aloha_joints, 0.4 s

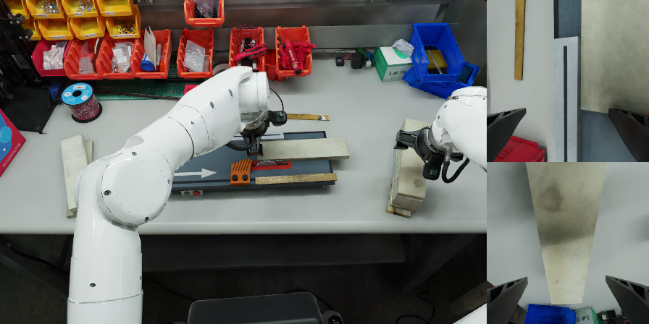R joints 72 -52 -94 -96 -17 -33 22, 504 -429 131, 43 -16 -89, 35 94 0, 80. L joints -27 -92 44 -54 -65 32 -46, 619 -35 85, 37 -10 -92, -93 3 -37, 81. Camera -19 0 874, 57 0 -82, -5 -100 -4
[-0.476, -1.613, 0.766, -0.945, -1.139, 0.552, -0.799, 1.00, 1.255, -0.907, -1.641, -1.678, -0.290, -0.569, 0.386, 0.98]

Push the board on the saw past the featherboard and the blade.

[-0.520, -1.590, 0.761, -0.955, -1.142, 0.542, -0.855, 1.00, 1.255, -0.907, -1.641, -1.678, -0.290, -0.569, 0.386, 1.00]
